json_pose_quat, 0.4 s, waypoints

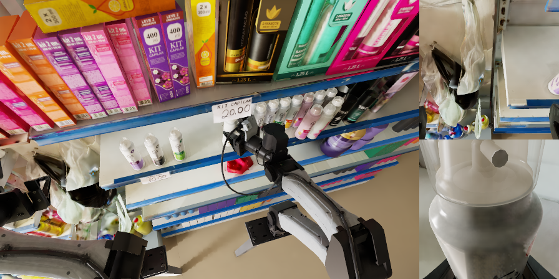R 315 -162 107, 85 46 -25, 48 -88 0, 44. L 190 388 253, 83 0 -56, 1 -100 1, 98. Camera -81 18 707, 53 -14 -84, -25 -97 0
{"right": {"position": [0.315, -0.162, 0.107], "rotation": [0.150, -0.766, -0.196, -0.593], "gripper": 0.044}, "left": {"position": [0.190, 0.388, 0.253], "rotation": [0.002, 0.884, 0.008, 0.467], "gripper": 0.098}}

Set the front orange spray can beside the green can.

{"right": {"position": [0.318, -0.143, 0.096], "rotation": [0.083, -0.791, -0.100, -0.598], "gripper": 0.000}, "left": {"position": [0.190, 0.389, 0.253]}}
